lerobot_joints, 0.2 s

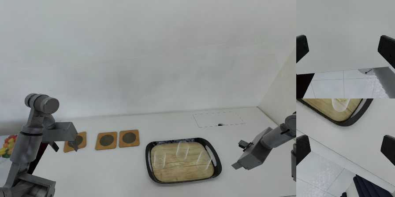R joints 134 -62 -92 -114 41 139 -19, 398 -425 282, 23 1 -97, 62 -77 14, 94. L joints -119 -88 104 -108 -14 134 -22, 483 416 242, 1 -3 -100, 0 -100 3, 94. Torso joints 344. Base. Head 0 37. Camera 56 -2 884, 80 -1 -60, -1 -100 0
{"right_j1.pos": 134.1, "right_j2.pos": -62.0, "right_j3.pos": -92.0, "right_j4.pos": -113.8, "right_j5.pos": 41.5, "right_j6.pos": 139.4, "right_j7.pos": -18.9, "right_grip.pos": 100, "left_j1.pos": -119.1, "left_j2.pos": -88.2, "left_j3.pos": 104.3, "left_j4.pos": -107.9, "left_j5.pos": -13.8, "left_j6.pos": 134.1, "left_j7.pos": -21.6, "left_grip.pos": 100, "t1.pos": 344.2, "forward.pos": 0.0, "left.pos": 0.0, "turn_left.pos": 0.0, "pan.pos": 0.0, "tilt.pos": 37.4}

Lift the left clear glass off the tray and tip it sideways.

{"right_j1.pos": 134.1, "right_j2.pos": -61.9, "right_j3.pos": -92.0, "right_j4.pos": -113.7, "right_j5.pos": 41.5, "right_j6.pos": 139.4, "right_j7.pos": -18.9, "right_grip.pos": 100, "left_j1.pos": -119.1, "left_j2.pos": -88.2, "left_j3.pos": 104.3, "left_j4.pos": -107.9, "left_j5.pos": -13.8, "left_j6.pos": 134.0, "left_j7.pos": -21.6, "left_grip.pos": 100, "t1.pos": 344.2, "forward.pos": 9.6, "left.pos": -3.4, "turn_left.pos": 0.0, "pan.pos": 0.0, "tilt.pos": 37.4}
